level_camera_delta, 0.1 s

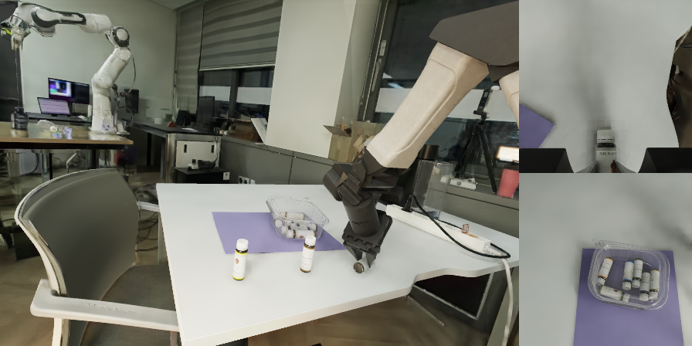R 281 289 539, 51 72 47, 71 -4 -70, 20. Camera 307, 2 20 98, 99 -12 0

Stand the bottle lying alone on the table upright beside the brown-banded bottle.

R495497507505500503494
